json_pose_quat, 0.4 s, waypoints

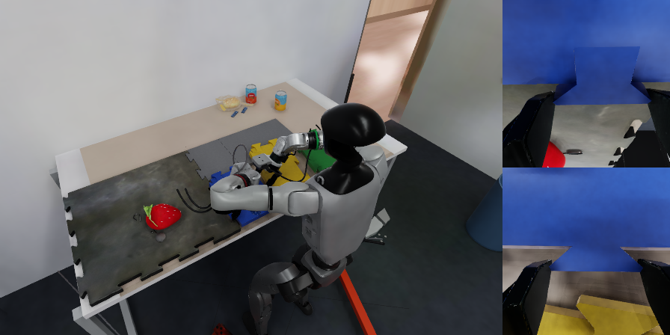R 282 78 41, -2 58 -82, 100 7 2, 66. L 214 245 43, -1 33 -94, -100 -6 -1, 66. Camera -354 467 828, 63 -35 -69, -48 -88 0
{"right": {"position": [0.282, 0.078, 0.041], "rotation": [0.214, -0.647, -0.699, -0.214], "gripper": 0.066}, "left": {"position": [0.214, 0.245, 0.043], "rotation": [0.119, -0.719, 0.675, 0.117], "gripper": 0.066}}

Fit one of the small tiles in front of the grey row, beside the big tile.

{"right": {"position": [0.281, 0.080, 0.031], "rotation": [0.223, -0.648, -0.697, -0.211], "gripper": 0.025}, "left": {"position": [0.213, 0.247, 0.036], "rotation": [0.120, -0.715, 0.678, 0.126], "gripper": 0.024}}
